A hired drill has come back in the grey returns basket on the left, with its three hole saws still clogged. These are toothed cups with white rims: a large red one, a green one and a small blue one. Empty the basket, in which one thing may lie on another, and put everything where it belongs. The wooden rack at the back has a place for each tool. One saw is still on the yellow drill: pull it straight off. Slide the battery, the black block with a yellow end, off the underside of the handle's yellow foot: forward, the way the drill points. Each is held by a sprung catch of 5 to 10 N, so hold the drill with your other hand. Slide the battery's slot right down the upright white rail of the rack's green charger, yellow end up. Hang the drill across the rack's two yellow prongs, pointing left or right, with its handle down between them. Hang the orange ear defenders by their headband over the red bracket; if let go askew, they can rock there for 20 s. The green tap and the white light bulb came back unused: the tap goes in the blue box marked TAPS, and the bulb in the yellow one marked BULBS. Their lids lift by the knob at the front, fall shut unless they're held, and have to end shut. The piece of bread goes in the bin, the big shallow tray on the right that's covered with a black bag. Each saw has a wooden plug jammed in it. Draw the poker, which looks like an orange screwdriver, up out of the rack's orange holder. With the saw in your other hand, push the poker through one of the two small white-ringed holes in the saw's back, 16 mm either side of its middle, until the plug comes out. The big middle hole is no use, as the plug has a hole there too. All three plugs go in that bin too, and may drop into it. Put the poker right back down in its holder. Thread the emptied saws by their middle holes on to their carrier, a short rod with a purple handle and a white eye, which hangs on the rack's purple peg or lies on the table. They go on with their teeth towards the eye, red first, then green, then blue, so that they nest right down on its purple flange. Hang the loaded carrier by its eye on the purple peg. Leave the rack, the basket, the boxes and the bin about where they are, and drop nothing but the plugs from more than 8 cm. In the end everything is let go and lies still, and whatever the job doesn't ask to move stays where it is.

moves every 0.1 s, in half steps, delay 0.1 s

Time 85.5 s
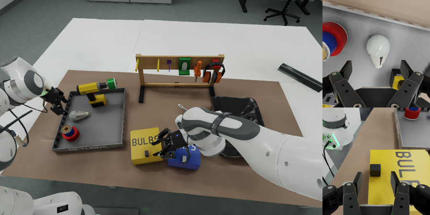C554 R489684322419558487484500599050e592577249 L365688382516599505469500595085e395579274

R503502497
R503502497
hold
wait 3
R480510496 L503522503
R464522492503500500500 L507544505
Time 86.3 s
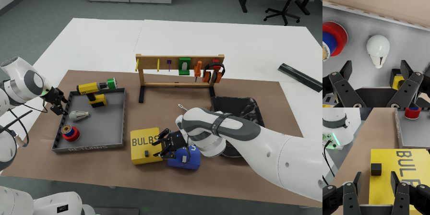C554 R489684321419558488485500599050e591577249 L365688382516599505470500595085e394579275

R451532490 L514574506
R444542491 L518596511
R449542497 L519600515
R454538506 L519594518
R464526514 L516572521
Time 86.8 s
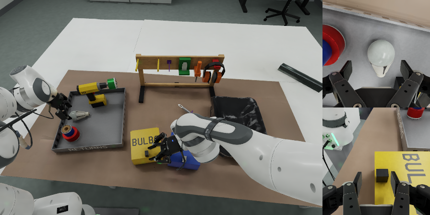C554 R483688317420559489485499599050e590578250 L367701381514599504470500595085e394580278

R471518518 L516554521502498493500
R474512518 L513534518502498493500
R475508517 L512520516502498493500
R477508516 L511514515502498496500
R478508514 L511512515
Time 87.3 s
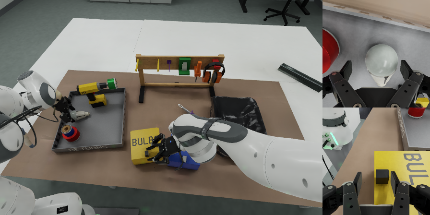C554 R482689318420559489485499599050e588579252 L368706381515599504471500596085e393581282

R479510513 L511512515
R485510511 L511512515
R493506507 L509514513
R498502504 L505512512
R503496500 L502508509
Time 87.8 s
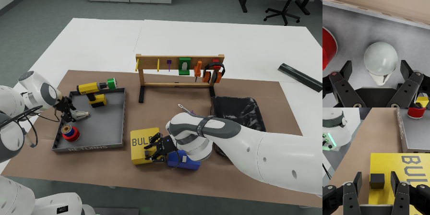C554 R479691320419558488484499599050e587580256 L369707382516599505470500595085e393582283

R506494500 L498502507
R507494499 L498498507
R507494499 L497496506
R506494497 L500496503
R504494496
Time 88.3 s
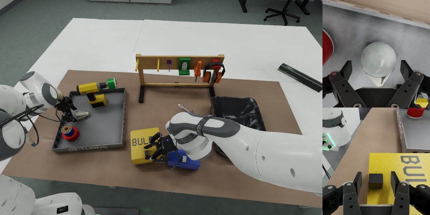C554 R479691320419558488485499599050e587580256 L369708383516599505470500595085e393582284

R504494496
R504496496
R504496496
R504498496
R506500495
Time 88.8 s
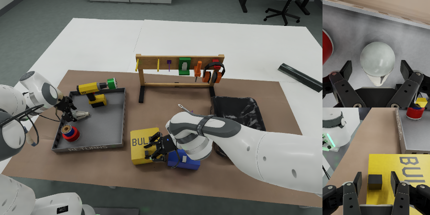C554 R479690320419558489485498599050e587580256 L369708384516599505470500595085e393582284

R506502495
R505504493
R503502494
hold
hold
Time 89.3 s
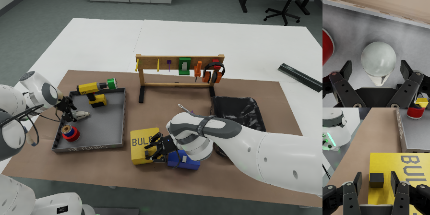C554 R480691320419558488485498599050e587579255 L369708383516599505470500595085e393582284

hold
hold
R500500500497498500460
R500500500497498500460
R500500500497500500460
R499500501499500499464
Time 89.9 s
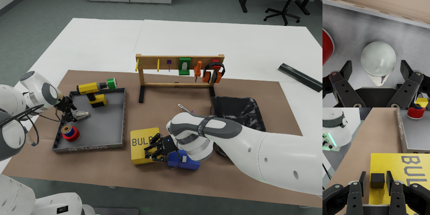C554 R480690319419558488484499599023e587579255 L369708383516599505470500595085e393582284

R499502501499500499477
R499502501499500499477
R499502501499500499477
hold
hold
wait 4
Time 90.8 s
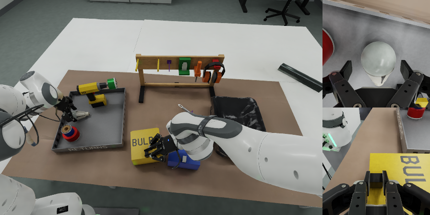C554 R480690319419558488484499599023e587579255 L369708383516599505470500595086e393582284

hold
hold
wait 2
R499500501
R499498501497500500490
hold
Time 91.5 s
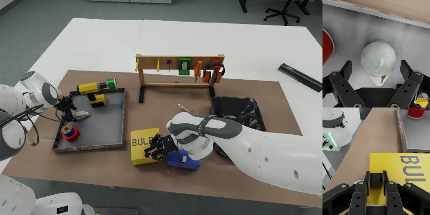C554 R480690319420558488484499599023e587579255 L369708383516599505470500595086e393582284

hold
hold
hold
hold
R499492501494500500490 L499500499500500500460
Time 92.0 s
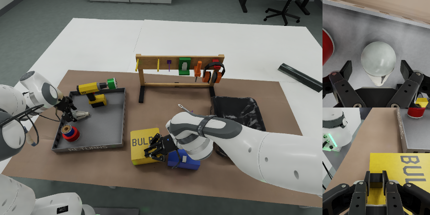C554 R480690320420558487484500599023e587579255 L369708383516599505470500595086e393582284

R499486501489500499490 L499500499500500500460
R498478504482500498490 L499500499500500500460
R498472504476500497490 L499500499500500500460
R498466507472500496490 L499500499500500500460
R498462510468498497490 L499500499500500500460
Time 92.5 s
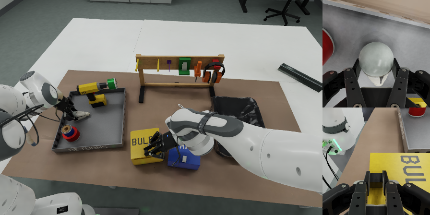C554 R480686320421558480485513598023e588580256 L369708383516599505470500595057e393582284

R496458514463498495490 L499500499500500500460
R495454521461498495490
R490452528456500496490 L500480500
R488450532456500496490 L500462500
R487450539453500496490 L500420500
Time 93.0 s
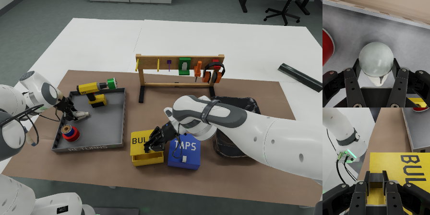C554 R480677323424554465487540591023e588581261 L369707383517598505470501595057e393582282

R485450543452498497490 L500382497
R483452547451498496490 L515360489503512503490
R482452551449498497490 L529352479503524506490
R480456556449498497490 L561364464504550510490
R480460556452498497490 L587378454505574512490
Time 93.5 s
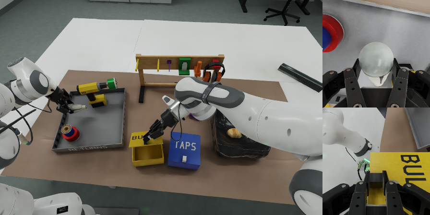C554 R480669330426544449490568573023e587586273 L373685383519598503481500598057e396579274

R479464557455498498490 L608390446506592516490
R479468557455498498490 L616396444508600517490
R479472554458498498490 L617400438508604517490
R480476553462498499490 L614404435508604517490
R481480547466498501490 L608410432508602517490
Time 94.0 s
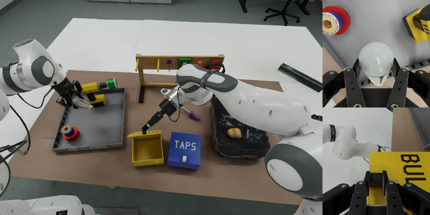C554 R478663338427530438494587549023e585595286 L397666375513599497543497590057e401577259

R481482544469498501490 L606414432509600516490
R481484539474498501490 L607420428509602516490
R480486534479500503490 L607424425508604517490
R482488527484500503490 L608432419508604517490
R480488523488502505490 L605440416508604517490
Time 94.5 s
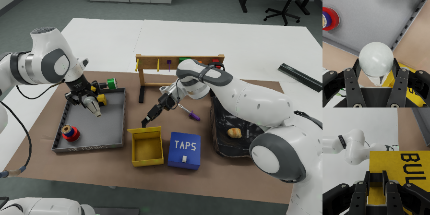C554 R478662344429522433497594534023e583603294 L421651362505600494591498542057e402577247

R481490517494502505490 L599454413508602517490
R482490513497504508490 L594466413506600516490
R482492510500504508490 L590482411505600517490
R482492510500504508490 L585494410505600517490
R482492510500504508490 L580512412505602517490
